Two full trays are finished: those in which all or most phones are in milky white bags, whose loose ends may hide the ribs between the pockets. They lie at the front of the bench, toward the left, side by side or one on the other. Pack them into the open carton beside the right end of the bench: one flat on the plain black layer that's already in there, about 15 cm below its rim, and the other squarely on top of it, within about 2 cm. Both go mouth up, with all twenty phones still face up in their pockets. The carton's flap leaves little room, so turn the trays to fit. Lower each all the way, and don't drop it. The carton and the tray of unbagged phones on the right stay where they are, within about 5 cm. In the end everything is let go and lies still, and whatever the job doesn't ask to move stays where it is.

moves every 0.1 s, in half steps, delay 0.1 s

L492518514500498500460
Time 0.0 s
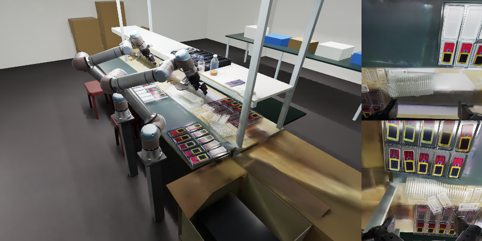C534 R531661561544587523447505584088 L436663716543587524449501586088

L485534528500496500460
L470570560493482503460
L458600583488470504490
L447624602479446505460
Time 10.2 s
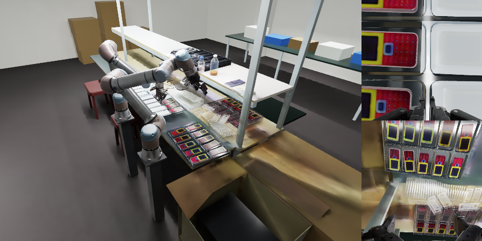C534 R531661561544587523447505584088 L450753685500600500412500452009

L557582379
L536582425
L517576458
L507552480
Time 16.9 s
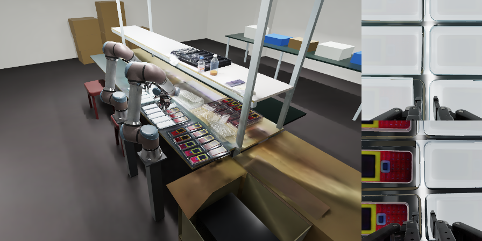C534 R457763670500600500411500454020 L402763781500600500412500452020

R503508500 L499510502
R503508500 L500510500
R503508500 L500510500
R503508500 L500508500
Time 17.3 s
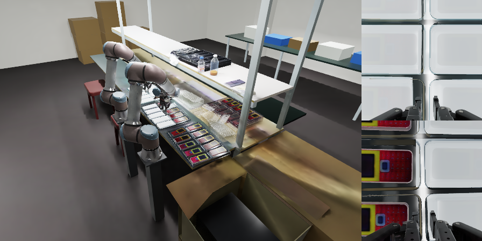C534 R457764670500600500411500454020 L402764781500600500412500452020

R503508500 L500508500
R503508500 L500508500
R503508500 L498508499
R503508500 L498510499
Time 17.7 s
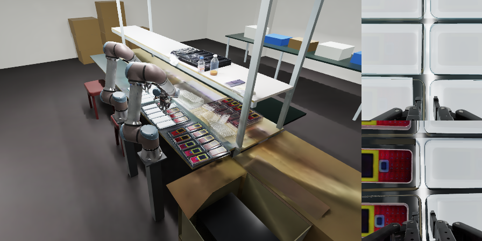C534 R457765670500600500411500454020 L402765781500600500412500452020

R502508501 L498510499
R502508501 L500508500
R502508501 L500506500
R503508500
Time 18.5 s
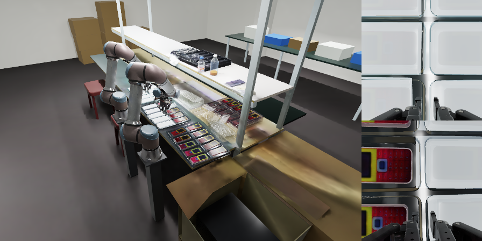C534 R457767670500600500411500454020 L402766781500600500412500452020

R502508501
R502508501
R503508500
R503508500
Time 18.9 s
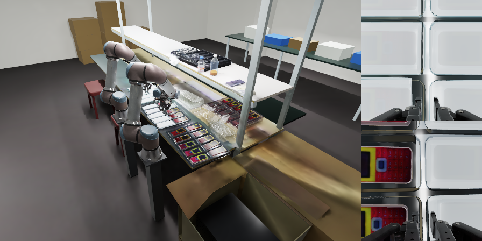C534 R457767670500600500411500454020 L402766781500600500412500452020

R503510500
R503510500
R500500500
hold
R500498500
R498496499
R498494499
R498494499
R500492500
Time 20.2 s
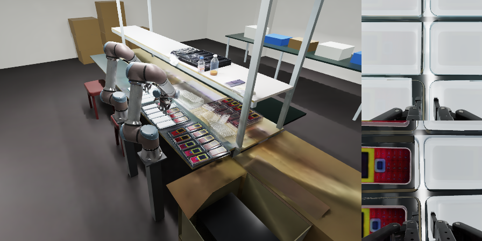C534 R457767669500600500411500454020 L402766781500600500412500452020

R500494503
R500496503
hold
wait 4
R500500500500500500480 L500500500500500500480
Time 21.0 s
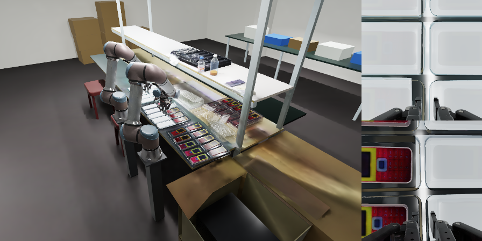C534 R457767670500600500411500454020 L402767781500600500412500452020

R501500498500500500480 L500500500500500500480
R501500498500500500480 L500500500500500500480
hold
R500482500500500500492 L500498500500500500491
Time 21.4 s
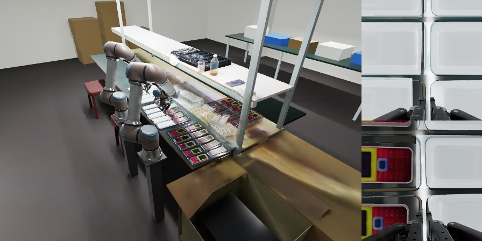C534 R457767670500600500411500454009 L402766781500600500412500452009

R500464500500500500492 L500498500500500500491
R513434475500500500492 L500482500500500500491
R526408453 L500466500
R554414403 L516444470
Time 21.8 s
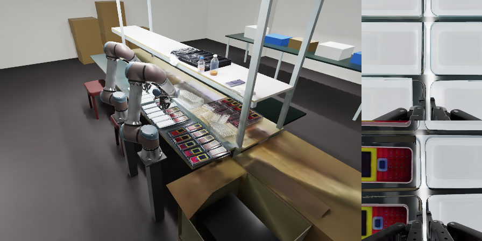C534 R458762668500600500411500454009 L401766781499600499412499452009

R573430360 L532424444
R590454329 L557432396
R598474307 L573444356
R603488296 L586464328501502498491
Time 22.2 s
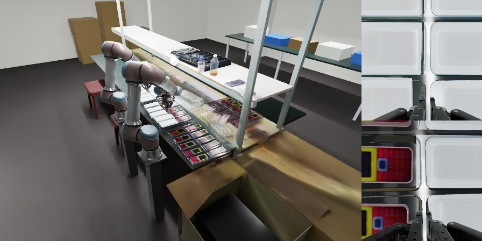C534 R467753651500600500411500454009 L406758773500600499413499452009

R606494293 L595478312501504498491
R608498290 L596488303
R608500290 L600494301501506498491
R608500290 L599496298
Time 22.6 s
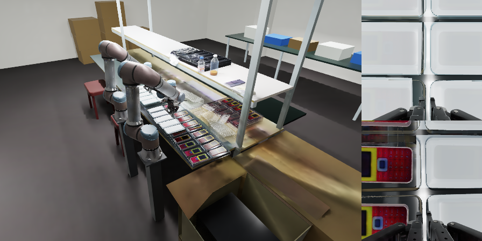C534 R480753626500600500411500454009 L417756750500600499412499453009

R606502289 L601498297501506498491
R606502289 L601498297
R606502289 L599498296501506498491
R605502287 L599498296
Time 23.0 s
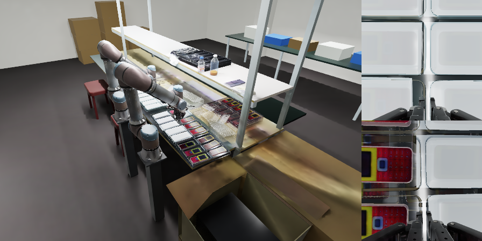C534 R494753601500600500411500454009 L429756725500600500411499455009

R605502287 L599498296
R605500287 L600498294500504500491
R605500287 L600498294
R605500287 L599506296
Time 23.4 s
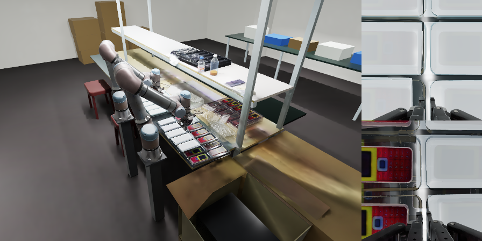C534 R507753576500600500411500454009 L442756701500600500410500456009

R605500287 L597514299
R605500287 L577538336
R603500286 L561560374
R606500286 L541562419
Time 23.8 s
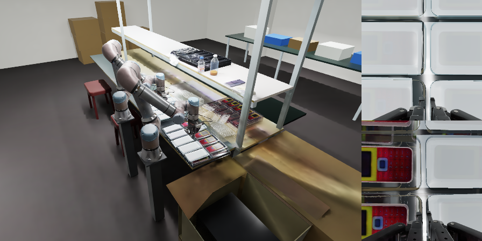C534 R520753550500600500411500454009 L452758679499600500410499457009

R607500284 L522560452
R607500284 L513542475500500500514
R606500283 L506526487498500499511
R606500283 L505514493500500497511
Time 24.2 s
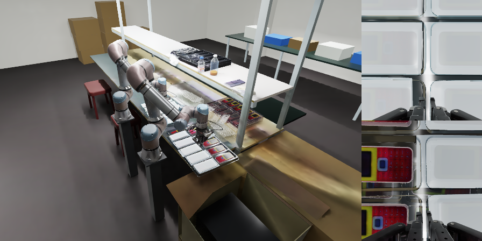C534 R533753525500600500411500454009 L455765673499600500410499457009

R604500282 L502506497500500497511
R605500280500510500492 L500486497
R605500280500522500492 L501464498
R600500287500548500492 L494420508500500500540
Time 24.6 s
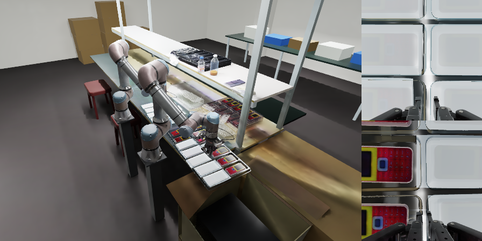C534 R545753499500600500410500456009 L455765673500600500410500457020

R597502292500570500492 L491382516500500500540
R591502300500590500492 L468358551500500500540
R588502305500600500492 L450346584500500500540
R587502309500608500492 L426360621500500500540
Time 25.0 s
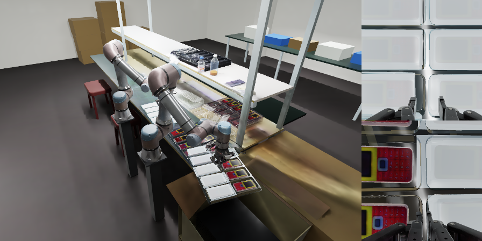C534 R557753475500600501401500485009 L453751676500600500410500457052

R586502311500610500492 L407378648500500500536
R585502312500612500492 L395406668500500500527
R585502312500612500492 L386428681500500500527
R585502312500614500492 L381446688500500500513
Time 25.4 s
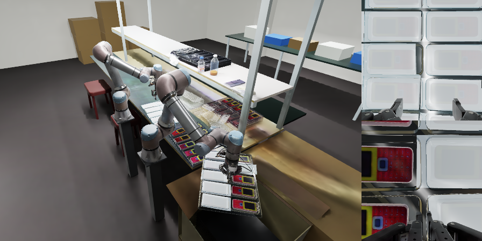C534 R568753452500600501405500530009 L442737695500600500410500457087

R583502311500614500492 L379456691
R585512308500608500492 L376464694
R588522305500604500492 L376468694
R581556317500578500492 L378472688
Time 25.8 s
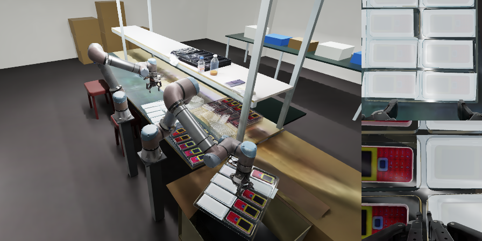C534 R578753430501600500429500570009 L428732718500600500410500457088

R575586333500556500492 L382472683
R554600376500534500492 L400478655
R535606417500518500492 L416480629
R519580452500510500492 L443488587
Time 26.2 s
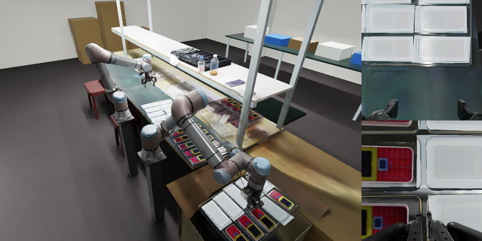C534 R587763412500600500446500584009 L415729739500600500410500457088

R510554473 L463492555
R505530486 L479496529
R503516492 L490498515
R502508494 L494498508
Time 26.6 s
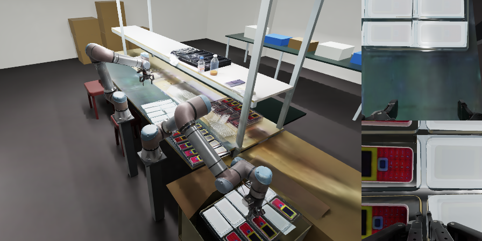C534 R588769409500600500448500585009 L411728745500600500410500457088

R501504496 L498498503
R501502496
hold
hold
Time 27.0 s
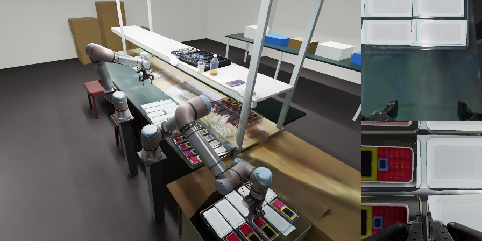C534 R588770409501600500448500585009 L411728745500600500410500457088

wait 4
R503520502
R505542503
R506582502
R505616503
R504644505
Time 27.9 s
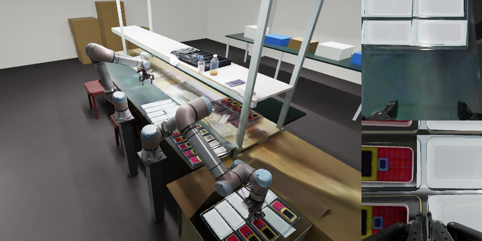C534 R588776408501600500448500585009 L411728745500600500410500457088

R503658507
R501666506
R501670506
R499662504
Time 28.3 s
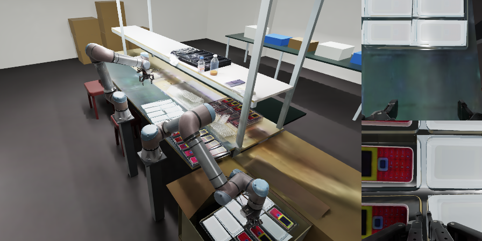C534 R589794408501600500448500585009 L411728745500600500410500457088

R499652504
R499622504
R500594503
R500562503
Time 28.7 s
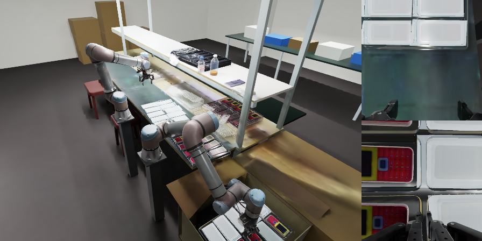C534 R588812408501600500448500585009 L411728745500600500410500457088

R500536503
R502520501
R502510501
R502504501
